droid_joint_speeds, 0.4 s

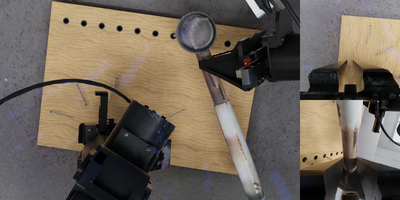R joints 7 129 85 -38 -60 -1, 394 -50 120, -7 87 -49, -15 48 87, 20. L joints -34 118 64 -44 -16 59, 273 128 45, 1 31 -95, 100 -8 -2, 9. Camera 428 4 708, -14 5 -99, -2 -100 -5

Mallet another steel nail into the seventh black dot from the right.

[0.00, 0.00, 0.00, 0.00, 0.00, 0.00, 1.00, 0.02, 0.06, -0.03, 0.10, 0.00, 0.01, 0.92]
